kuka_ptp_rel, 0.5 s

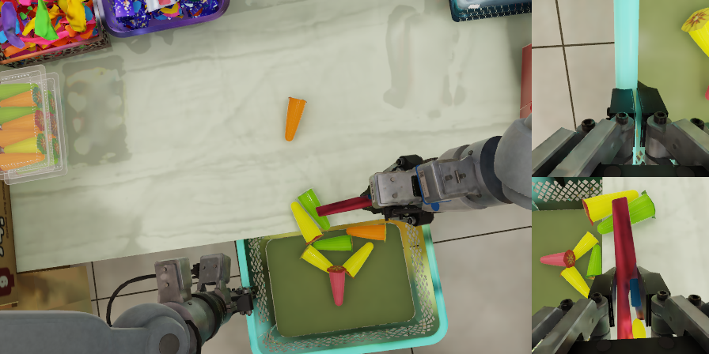R joints -5 23 -60 111 30 -22 -39, 331 -116 275, 1 55 -83, 100 -1 0, 18. L joints -19 -51 118 -118 -139 -15 -24, 224 87 153, 7 -33 -94, -2 -95 33, 3. Camera 293 -54 1090, 12 9 -99, -17 -98 -11

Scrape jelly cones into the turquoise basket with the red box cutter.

R: PTP_REL {A1 4.24, A2 18.12, A3 4.68, A4 -22.84, A5 -0.94, A6 -0.10, A7 -9.80}
R: GRIP(0.0)
L: PTP_REL {A1 0.61, A2 0.98, A3 -0.90, A4 0.09, A5 0.96, A6 0.54, A7 -0.57}
L: GRIP(0.0)
